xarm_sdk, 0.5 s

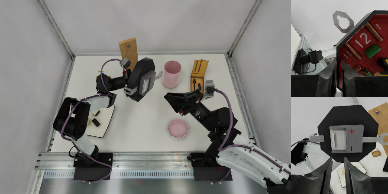R 171 -73 395, 61 71 35, 75 -38 -53, 19. L 281 25 305, 9 -97 20, -21 18 96, 5. Camera -160 2 970, 49 3 -87, 0 -100 -3
right.set_servo_cartesian([170.8, -73.2, 395.3, -56.7, -50.2, -67.6])
right.set_gripper_position(185)
left.set_servo_cartesian([281.0, 25.4, 305.0, 78.0, -10.8, 7.5])
left.set_gripper_position(54)

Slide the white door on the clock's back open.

right.set_gripper_position(182)
left.set_servo_cartesian([278.2, 11.7, 284.4, 79.9, -5.7, 10.4])
left.set_gripper_position(0)
